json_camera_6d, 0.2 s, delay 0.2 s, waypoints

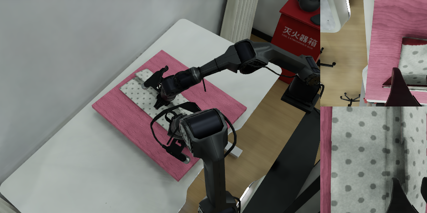R 25 -40 1336, -6 12 99, 65 -75 13, 31. L 119 122 1234, 28 25 93, -79 -49 37, 36. Camera 1222, -1 -56 -83
{"right": {"position": [0.025, -0.040, 1.336], "rotation": [-0.755, -0.655, 0.034, 0.653, -0.746, 0.134], "gripper": 0.031}, "left": {"position": [0.119, 0.122, 1.234], "rotation": [-0.548, 0.834, -0.060, -0.787, -0.491, 0.373], "gripper": 0.036}}

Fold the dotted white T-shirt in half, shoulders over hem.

{"right": {"position": [0.057, -0.041, 1.284], "rotation": [-0.952, -0.306, 0.006, 0.285, -0.879, 0.383], "gripper": 0.032}, "left": {"position": [0.118, 0.125, 1.235], "rotation": [-0.536, 0.842, -0.066, -0.791, -0.474, 0.387], "gripper": 0.037}}
